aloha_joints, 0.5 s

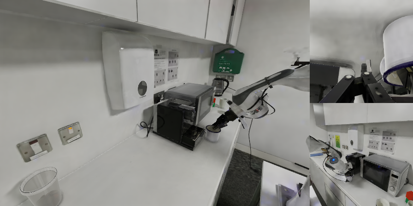R joints 25 -19 -45 -155 53 168 -89, 476 -154 72, 60 18 -78, -30 96 -1, 40. Camera 295 702 546, 60 -71 -36, -77 -64 0
[0.442, -0.337, -0.790, -2.699, 0.932, 2.932, -1.551, 0.46]

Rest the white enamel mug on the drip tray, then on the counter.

[0.457, -0.341, -0.797, -2.690, 0.977, 2.936, -1.574, 0.45]
